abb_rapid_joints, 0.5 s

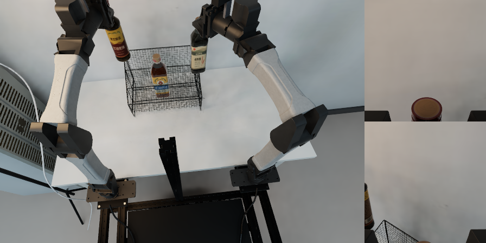R joints 18 89 99 -13 -17 -1, 444 -105 460, 82 57 -5, 57 -82 0, 32. L joints -9 99 114 -16 5 0, 519 206 477, 97 -24 -2, -24 -97 1, 26. Camera -178 1 893, 49 -3 -87, -10 -100 -2
T_ROB_R: MoveAbsJ [18.1,89.3,99.1,-12.8,-16.9,-1.2], vmax, fine, tool0;
T_ROB_R: g_MoveTo 31.5;
T_ROB_L: MoveAbsJ [-8.9,99.3,114.0,-15.9,4.9,-0.3], vmax, fine, tool0;
T_ROB_L: g_MoveTo 26.0;

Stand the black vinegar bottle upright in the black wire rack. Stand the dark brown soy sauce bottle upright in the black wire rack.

T_ROB_R: MoveAbsJ [21.1,93.8,102.4,-12.9,-12.3,-0.4], vmax, fine, tool0;
T_ROB_R: g_MoveTo 0.0;
T_ROB_L: MoveAbsJ [-12.0,103.5,116.0,-12.8,0.0,-0.2], vmax, fine, tool0;
T_ROB_L: g_MoveTo 0.0;
